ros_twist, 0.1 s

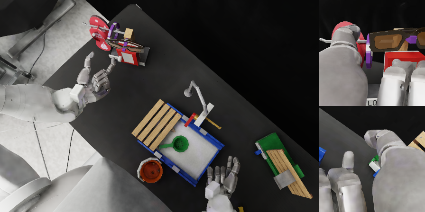R 437 -169 123, 90 43 6, 2 -19 98, 29, tips -43 -80 196, -38 -115 195, -19 -80 96, 0 -82 92, 20 -87 81. L 378 413 196, 84 31 44, 54 -56 -63, 69, tips -52 63 200, -51 142 200, -17 78 100, 1 80 93, 21 83 84. Camera 261 25 998, 15 14 -98, 68 -73 0

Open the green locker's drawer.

right_twist: {linear: {x: 0.029, y: -0.030, z: -0.016}, angular: {x: 0.53, y: 0.33, z: -0.31}}
right_gripper: {position: 0.032}
right_thumb: {thumb_x: 0.000, thumb_y: 0.000, thumb_z: 0.000}
right_index: {index_x: 0.000, index_y: 0.000, index_z: 0.000}
right_middle: {middle_x: 0.000, middle_y: 0.000, middle_z: 0.000}
right_ring: {ring_x: 0.000, ring_y: 0.000, ring_z: 0.000}
right_little: {little_x: 0.000, little_y: 0.000, little_z: 0.000}
left_twist: {linear: {x: 0.000, y: 0.000, z: 0.000}, angular: {x: 0.00, y: 0.00, z: 0.00}}
left_gripper: {position: 0.071}
left_thumb: {thumb_x: 0.000, thumb_y: 0.000, thumb_z: 0.000}
left_index: {index_x: 0.000, index_y: 0.000, index_z: 0.000}
left_middle: {middle_x: 0.000, middle_y: 0.000, middle_z: 0.000}
left_ring: {ring_x: 0.000, ring_y: 0.000, ring_z: 0.000}
left_little: {little_x: 0.000, little_y: 0.000, little_z: 0.000}
